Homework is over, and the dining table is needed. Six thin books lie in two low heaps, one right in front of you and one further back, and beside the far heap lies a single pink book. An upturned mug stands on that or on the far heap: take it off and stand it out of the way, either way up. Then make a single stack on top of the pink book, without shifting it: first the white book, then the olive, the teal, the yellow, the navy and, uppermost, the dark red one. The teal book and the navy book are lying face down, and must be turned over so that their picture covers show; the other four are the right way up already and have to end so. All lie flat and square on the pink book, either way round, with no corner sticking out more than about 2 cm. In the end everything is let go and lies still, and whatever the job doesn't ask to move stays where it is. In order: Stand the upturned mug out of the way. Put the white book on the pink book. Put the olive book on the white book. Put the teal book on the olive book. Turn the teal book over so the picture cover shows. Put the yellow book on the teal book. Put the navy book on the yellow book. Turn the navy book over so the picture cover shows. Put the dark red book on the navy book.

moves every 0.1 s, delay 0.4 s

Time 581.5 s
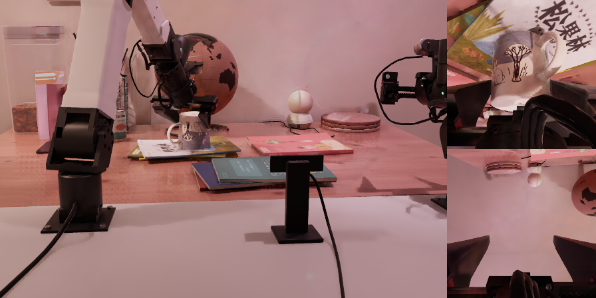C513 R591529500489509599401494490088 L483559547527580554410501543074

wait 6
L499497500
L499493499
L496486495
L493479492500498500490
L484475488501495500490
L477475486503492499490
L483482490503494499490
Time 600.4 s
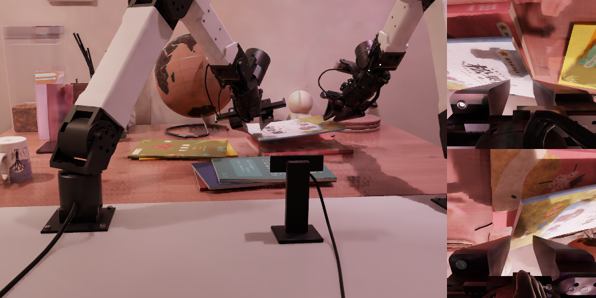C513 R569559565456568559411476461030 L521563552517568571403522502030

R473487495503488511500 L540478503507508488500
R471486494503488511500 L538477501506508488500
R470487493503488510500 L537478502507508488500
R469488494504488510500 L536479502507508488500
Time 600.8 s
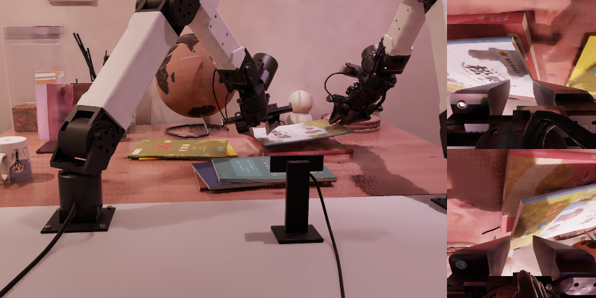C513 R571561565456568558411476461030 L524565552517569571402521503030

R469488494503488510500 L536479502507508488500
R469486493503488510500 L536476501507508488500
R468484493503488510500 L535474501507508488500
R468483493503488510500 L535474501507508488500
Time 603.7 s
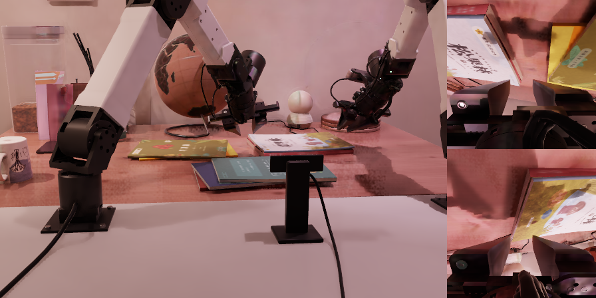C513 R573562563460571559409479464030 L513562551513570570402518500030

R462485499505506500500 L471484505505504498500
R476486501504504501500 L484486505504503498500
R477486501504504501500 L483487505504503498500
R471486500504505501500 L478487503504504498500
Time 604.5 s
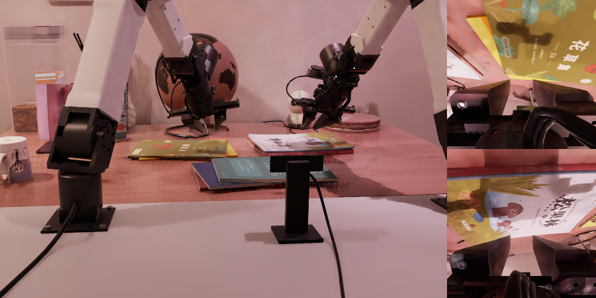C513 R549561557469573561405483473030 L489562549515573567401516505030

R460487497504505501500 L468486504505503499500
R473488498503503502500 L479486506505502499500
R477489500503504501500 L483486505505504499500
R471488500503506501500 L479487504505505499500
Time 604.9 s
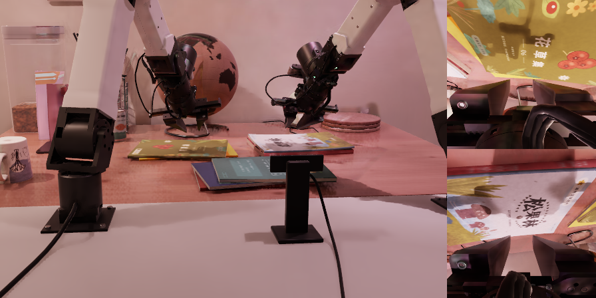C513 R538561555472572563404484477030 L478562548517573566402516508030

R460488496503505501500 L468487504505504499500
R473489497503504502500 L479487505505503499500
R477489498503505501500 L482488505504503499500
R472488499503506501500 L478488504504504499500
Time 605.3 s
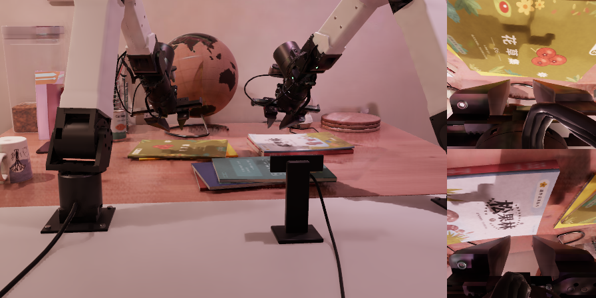C513 R527561553475572565403485480030 L468561548518573566402516510030

R461488495503505501500 L467488503504504500500
R472490496503503502500 L479487504504503500500
R475493497503504501500 L482489504504504500500
R472494499503506501500 L478491505505505500500
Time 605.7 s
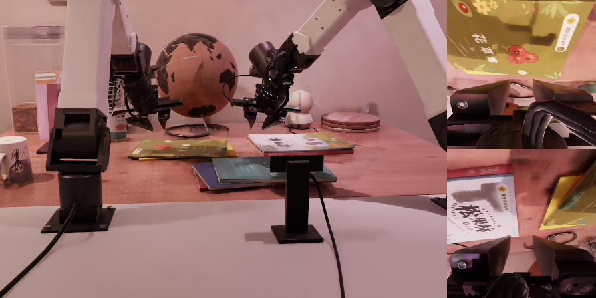C513 R517560551479572566402486484030 L457561547520573566402516512030

R473494497503505501500 L477492506505503500500
R483503496502503502500 L489503506504502500500
R494509502502503502500 L502510506504503499500
R498506506503503502500 L504507506504502499500
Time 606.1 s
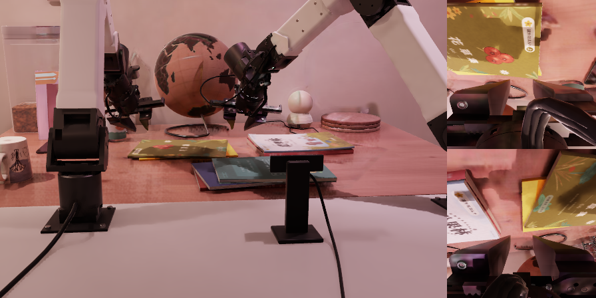C513 R506561548482572567402487488030 L447561547521572566402516515030

R498504504503502503500 L504504507505502500500
R498502505504501503500 L504502508506501500500
R498502505504501503500 L504504507505501500500
R498500505503501502500 L504501507504501500500
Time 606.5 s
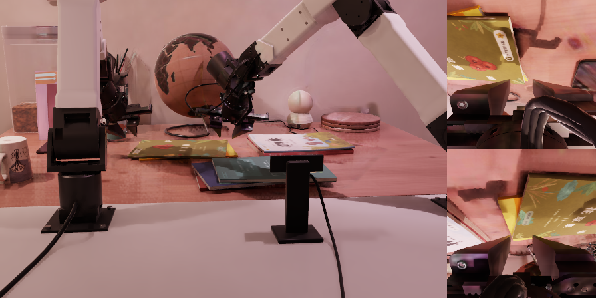C513 R501567546484573566401488489030 L443567546522573564402516515030

R497498505503501502500 L503499507504500500500
R498496504503501502500 L502497507504500500500
R498495504504501503500 L502497507504500500500
R498498504503501502500 L501498507504500500500
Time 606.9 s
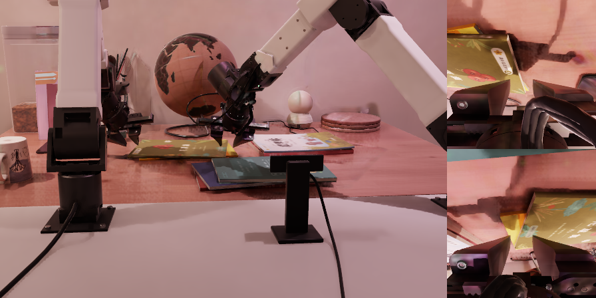C513 R502571546483573567401488489030 L444571546522573565403515516030

R499501503 L502501506504500500500
R499501502 L502501504
L502500503
hold
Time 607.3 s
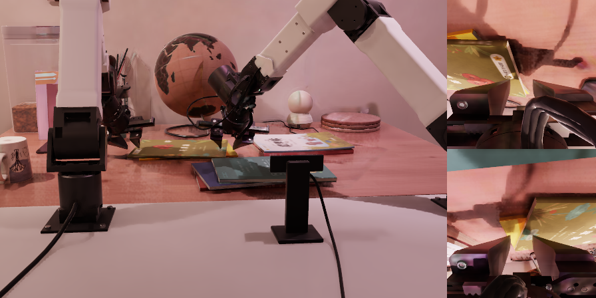C513 R501572546483571568402486489030 L444572547522572566403515517030

hold
hold
hold
hold
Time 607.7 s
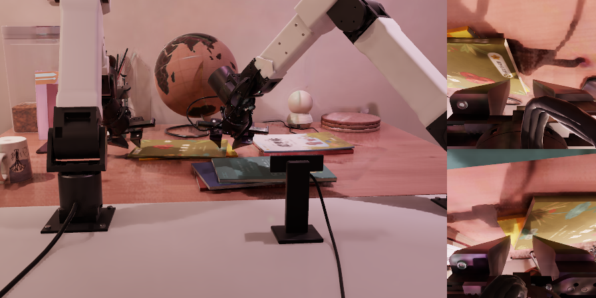C513 R501572547482570569402486490030 L445572548523570568403515517030

hold
hold
R497500500 L504500500
R494500500 L507500499
R487498498500498502500 L514500498500502498500
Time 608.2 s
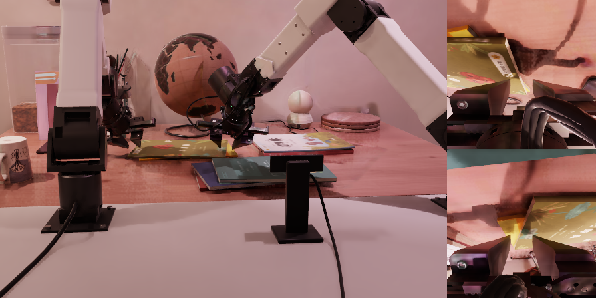C513 R501572547482570569402486490030 L445572548522570568403514517030

R481496497500496503500 L519500496499504496500
R473492494499493508500 L526499494498508493500
R468487491500490511500 L531498492498511490500
R469486491500490512500 L529498492499512490500
R465484490500488513500 L533497491499513488500
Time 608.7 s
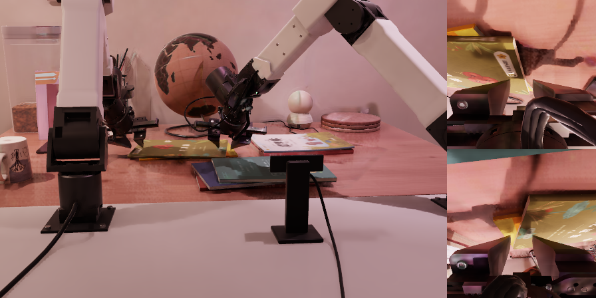C513 R499572548483569570402485490030 L448572549522569569403514517030

R465475490500488514500 L533487492499514488500
R466465490500487515500 L532478493499515487500
R466453491501486515500 L532466493500516486500
R465442494503487516500 L532455497504516486500
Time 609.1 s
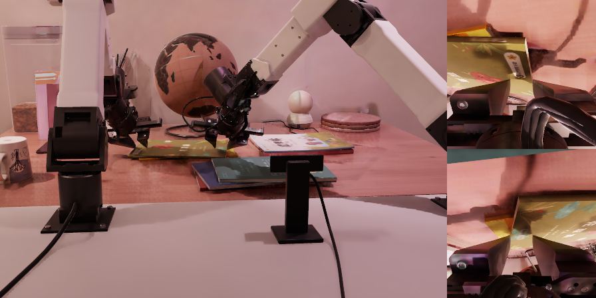C513 R498572548480569570402484489030 L449572548524569568403516519030

R466442496504488517500 L532453501506516486500
R466448495504488516500 L532458501506515487500
R465460493503488515500 L532470499505514488500
R466468492503489513500 L533477498505514489500
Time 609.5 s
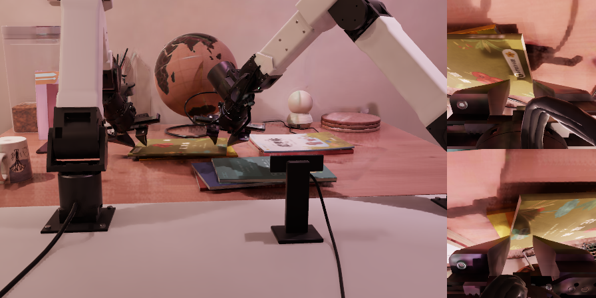C513 R498566547476569568403481485030 L449567546529572564404520521030

R466471492503490513500 L533480498505514489500
R466471493503490513500 L533480499505514489500
R466471493503490513500 L533480499505514488500
R466471493503490513500 L533480499505513488500
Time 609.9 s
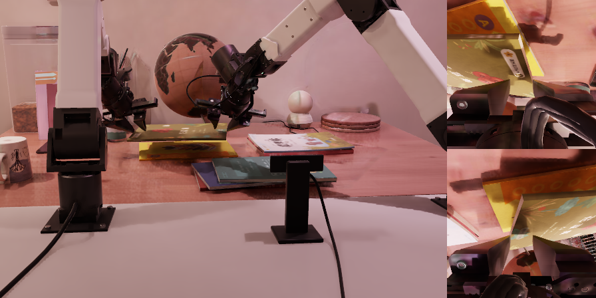C513 R498560547473568568404479483030 L449562547531570564405521522030

R466471493503490514500 L533480499506513488500
R466471493502490514500 L533480500506513489500
R466471493503490513500 L533480500506513489500
R466471492503490513500 L533480500505513489500
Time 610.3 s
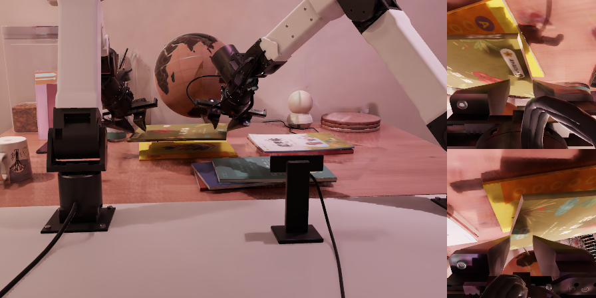C513 R498560547473568568404479483030 L449562547531571564405522523030

R466471492503490513500 L533479500505513489500
R472471495502490513500 L539475502507513488500
R479472497501489513500 L545471504509514488500
R490471500502487514500 L558471506510512489500
R496470502503485515500 L566473506509510490500
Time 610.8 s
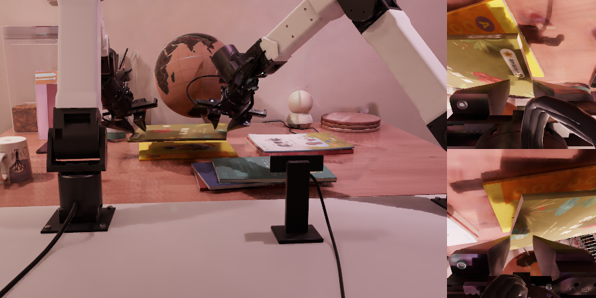C513 R498560547473568568404479483030 L449562547531571563405522523030

R499469503505484515500 L569476506508508491500
R497468502505483514500 L567476505507507490500
R494469501505483513500 L564477504507507490500
R494470500505483513500 L565476505507507490500
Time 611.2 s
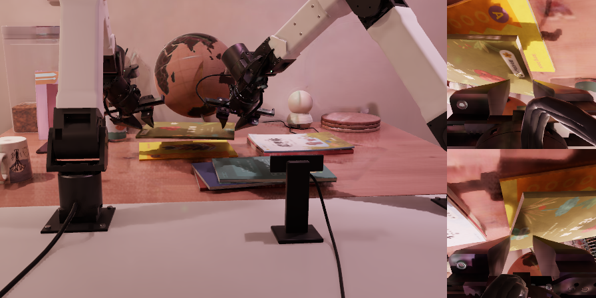C513 R507561549471569566404478482030 L458559548533568566406522524030

R496472500505482513500 L567476506506507490500
R496472500505482513500 L567477506506507490500
R495472500505482512500 L567476505506507489500
R496472500505481512500 L568476505506507489500
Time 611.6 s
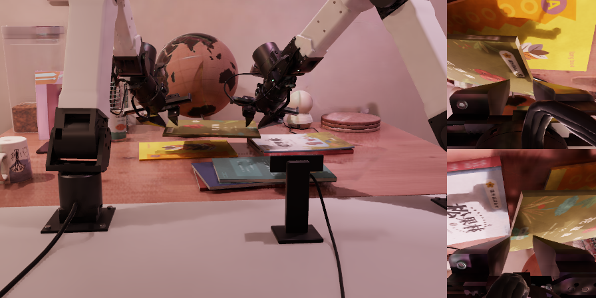C513 R520560553468569565405477478030 L471558550530566569405522520030

R495473500505481512500 L567476505506507489500
R495474500505481512500 L568477503505507489500
R496475499505481512500 L568478501504507489500
R496475499505481511500 L568478500504507490500
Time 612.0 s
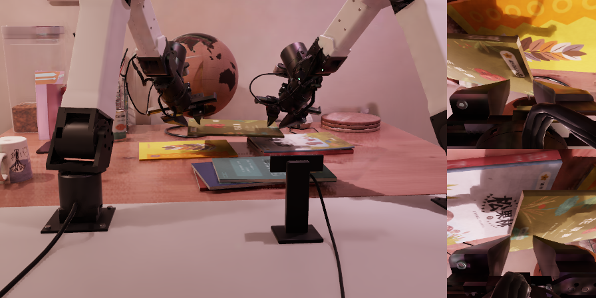C513 R534560556466569563406477474030 L485558552527566570404522516030

R496475499505481511500 L568479500504507490500
R497476499504481511500 L569479500504506489500
R496477498503481511500 L568480499503506489500
R494479497503481512500 L566480499503506489500
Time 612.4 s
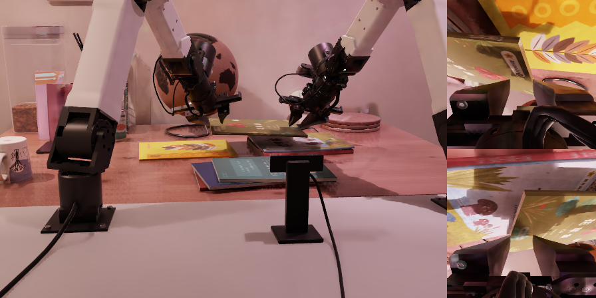C513 R548561559463570561407476471030 L499558553524566571403522512030

R490480497503481512500 L562479500504506489500
R485482497503481512500 L557479500504507488500
R481482496503482512500 L553479500504507488500
R477483495503483512500 L549480500504508488500
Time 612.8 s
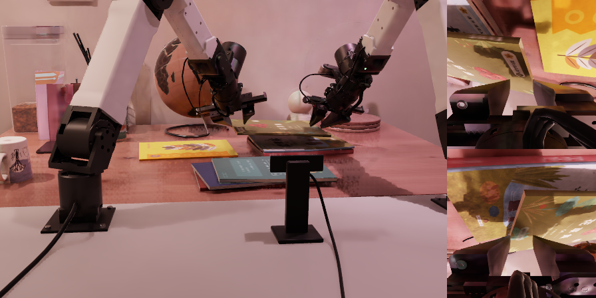C513 R561561561461570559409476467030 L513558554521566572403522507030

R474483495503484512500 L546481499505508488500
R471483494503484512500 L544481499505509488500
R470482494504485512500 L543479499505509489500
R470481495504485512500 L542478500505509488500
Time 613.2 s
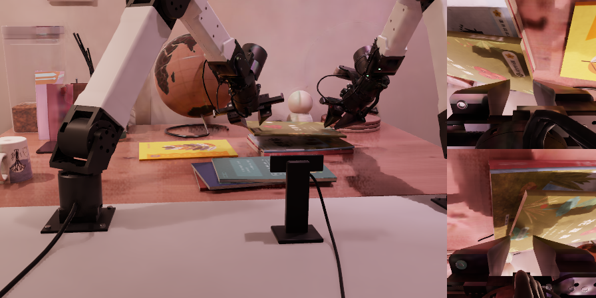C513 R569563563458571557410475464030 L521560554518567572403523504030

R468481495504485512500 L540478499505509488500
R467483495504485512500 L539480499505509488500
R466484495504485512500 L539481500505509488500
R465482495505486512500 L538479500505510488500
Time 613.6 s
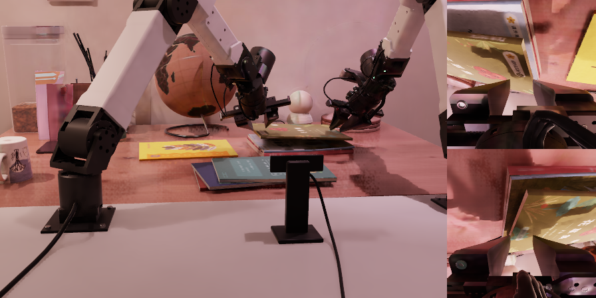C513 R572564563458571556410475464031 L524561554517566573403522503030

R464479496505486513500 L537477499505510488500
R463477496505486513500 L536475499506510488500
R463477495505486513500 L536475499506510488500
R464477495504486512500 L536475499506510488500
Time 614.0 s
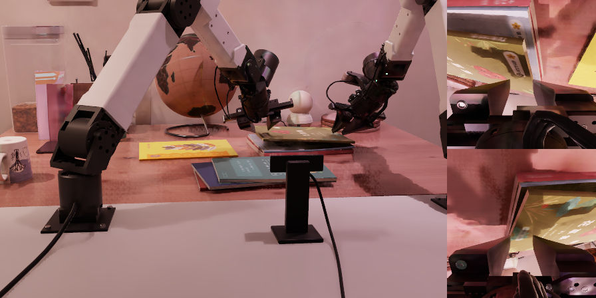C513 R573567563457572555411475463030 L525563554517567572403522502030

R463477494504486512500 L536476499505510487500
R464478494504486512500 L537476498505510487500
R464478494504486512500 L536476498505510488500
R464478494504486512500 L536476498505510488500
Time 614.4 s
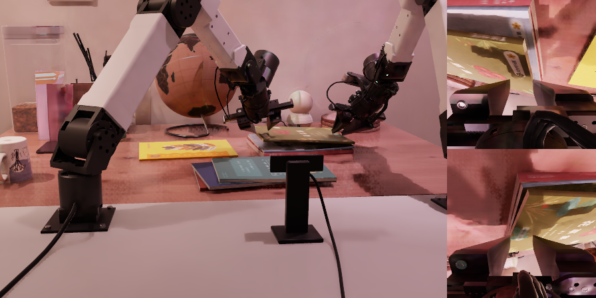C513 R573566563457571556411475463031 L525563555517566573403522502030

R463479494504486512500 L536479498505510488500
R462481494505486512500 L536482498504510488500
R461484495506486512500 L535489497503510489500
R460486495506485512500 L534495496502510489500
R460485496507485512500 L533495495502510489500
R459483496507485512500 L534493496503510489500
R467483497506488510500 L527490498503508491500
R475484498504490508500 L521490499502506492500
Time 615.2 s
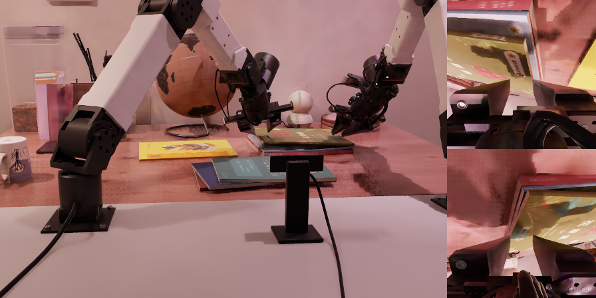C513 R573568563457570556411475462031 L524566555516567572402522501030

R488487501504493505500 L507495499501504496500
R500489505504497502500 L493500499500501499500
R502489505503498502500 L492500499499500499500
R508486506502500500500 L486492500499499501500
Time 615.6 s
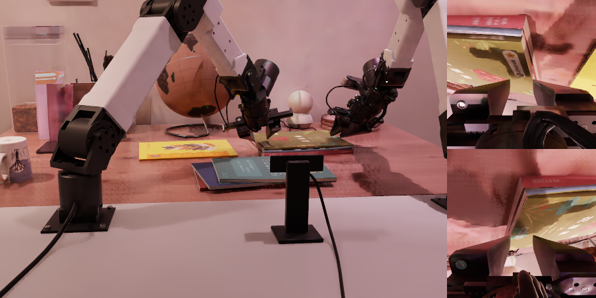C513 R572568564456568559411476461031 L524568554515568572402522500030

R514483506502501498500 L482487498
R511473501502502497500 L482476495500498502500
R505463495503503496500 L487463493502498502500
R495468484504502497500 L490466484503499501500
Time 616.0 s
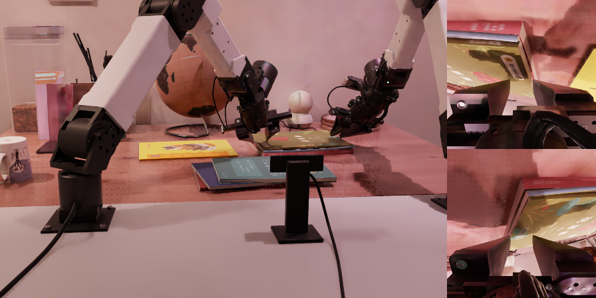C513 R573568564454568557412475459030 L523569553516568571402522501030

R488481473503502498500 L489479476
R486488473502502499500 L489489476502500500500
R486485476505503500500 L490488477503500499500
R487485475506503500500 L490485477504500498500
